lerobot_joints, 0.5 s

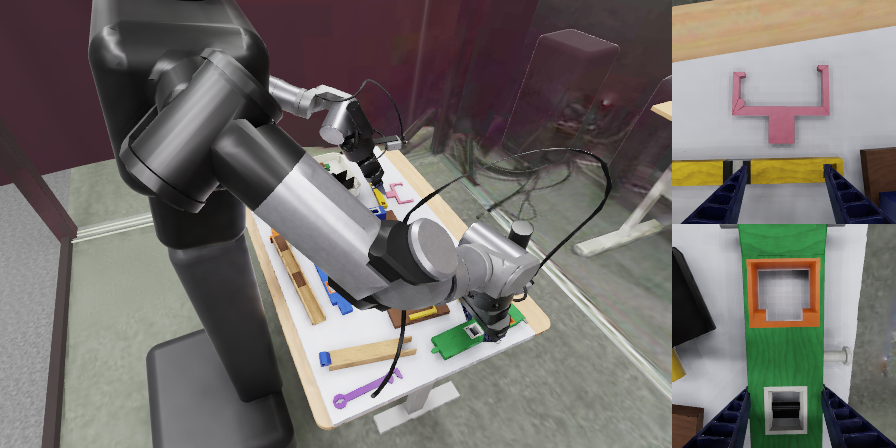R joints -45 -41 46 -52 -58 56 -78, 440 -325 24, 22 1 -98, 6 -100 0, 52. L joints -31 34 -42 -83 23 54 51, 450 171 48, 49 -10 -87, -15 -99 3, 59. Camera -19 -605 821, 26 64 -72, 92 -38 0
{"right_j1.pos": -45.1, "right_j2.pos": -40.6, "right_j3.pos": 45.8, "right_j4.pos": -51.9, "right_j5.pos": -58.3, "right_j6.pos": 55.9, "right_j7.pos": -77.7, "right_grip.pos": 50, "left_j1.pos": -30.8, "left_j2.pos": 34.2, "left_j3.pos": -42.2, "left_j4.pos": -83.0, "left_j5.pos": 23.2, "left_j6.pos": 54.1, "left_j7.pos": 51.1, "left_grip.pos": 57}

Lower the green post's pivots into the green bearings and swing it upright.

{"right_j1.pos": -41.7, "right_j2.pos": -48.6, "right_j3.pos": 43.1, "right_j4.pos": -70.6, "right_j5.pos": -58.8, "right_j6.pos": 63.9, "right_j7.pos": -62.9, "right_grip.pos": 11, "left_j1.pos": -23.3, "left_j2.pos": 37.0, "left_j3.pos": -36.1, "left_j4.pos": -91.6, "left_j5.pos": 33.6, "left_j6.pos": 52.7, "left_j7.pos": 45.4, "left_grip.pos": 62}
